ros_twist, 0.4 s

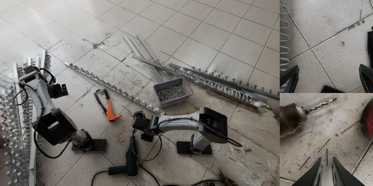R 67 -26 22, 4 16 -99, 97 -25 0, 20. L 225 480 192, 21 10 -97, 43 -90 0, 97. Camera -154 0 911, 50 2 -87, 3 -100 0

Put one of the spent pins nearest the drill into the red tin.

right_twist: {linear: {x: 0.000, y: 0.000, z: 0.000}, angular: {x: 0.01, y: -0.01, z: -0.01}}
right_gripper: {position: 0.020}
left_twist: {linear: {x: 0.000, y: 0.000, z: 0.000}, angular: {x: 0.00, y: 0.00, z: 0.00}}
left_gripper: {position: 0.098}
